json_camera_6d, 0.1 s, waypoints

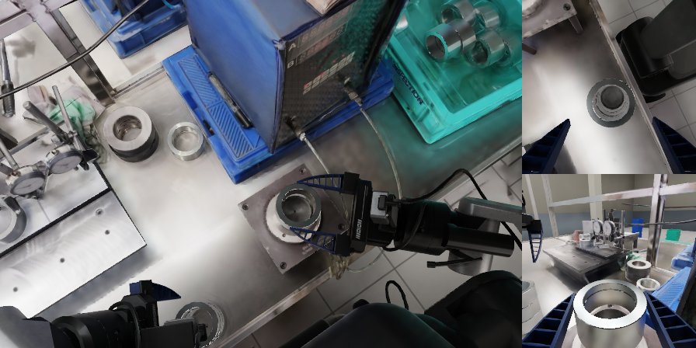R 68 55 762, -99 -16 6, 17 -95 28, 76. L -135 247 715, 41 18 89, 18 95 -27, 93. Camera 923, 0 -28 -96
{"right": {"position": [0.068, 0.055, 0.762], "rotation": [-0.009, -0.284, -0.959, 0.172, -0.945, 0.278], "gripper": 0.076}, "left": {"position": [-0.135, 0.247, 0.715], "rotation": [0.892, -0.273, -0.360, 0.179, 0.946, -0.272], "gripper": 0.093}}

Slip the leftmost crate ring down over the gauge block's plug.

{"right": {"position": [0.066, 0.056, 0.764], "rotation": [-0.006, -0.285, -0.959, 0.171, -0.945, 0.280], "gripper": 0.055}, "left": {"position": [-0.134, 0.247, 0.715], "rotation": [0.892, -0.272, -0.361, 0.176, 0.945, -0.277], "gripper": 0.094}}
